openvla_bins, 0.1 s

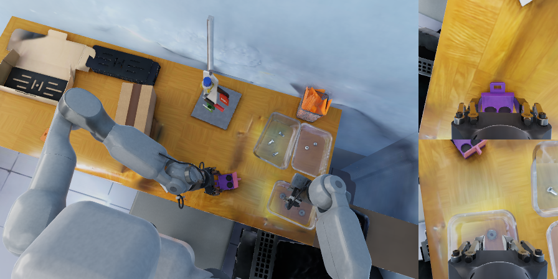R 283 200 1221, -16 19 97, 46 -85 24, 34. L 45 164 1275, 47 19 87, -13 -95 28, 58. Camera 1282, 0 -28 -96

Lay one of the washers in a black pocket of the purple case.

128 128 129 128 128 128 100 128 128 128 128 128 128 48
